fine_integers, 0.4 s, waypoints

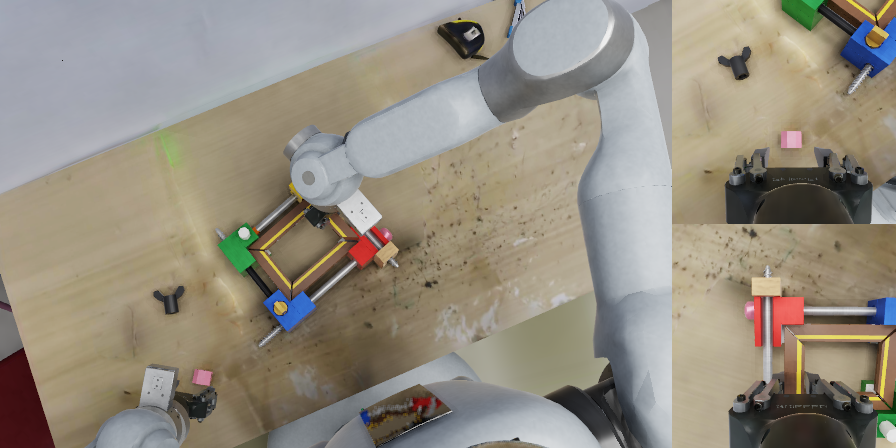R 393 -63 86, 0 0 -100, -29 96 0, 24. L 228 265 71, 21 -14 -97, -56 -83 0, 56. Camera 145 41 1239, 20 -9 -98, -42 -91 0
39294,-6336,8616,4637,-31055,23,2385,22833,26493,7135,29133,-8898,3811,5562

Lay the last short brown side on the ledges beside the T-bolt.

39358,-6448,8160,4592,-31088,13,0,22849,26497,7139,29130,-8898,3810,5586
